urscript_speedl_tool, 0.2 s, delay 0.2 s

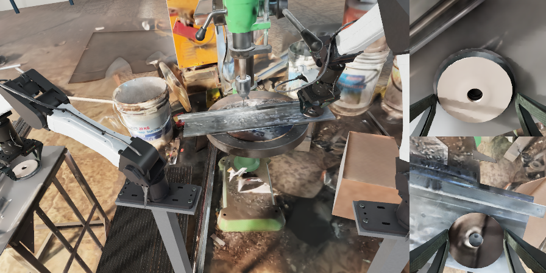R 299 527 781, -10 94 33, 96 0 29, 69. L -682 589 674, -13 99 5, 38 0 92, 98. Camera 1065, -7 61 79, 99 11 0

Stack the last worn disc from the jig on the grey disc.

speedl(in_tool([-0.024, -0.005, -0.085, 0.10, 0.11, -0.10]), a=5) # right
rq_move(114) # right
speedl(in_tool([-0.088, 0.084, -0.078, -0.33, -0.10, 0.22]), a=5) # left
rq_move(1) # left
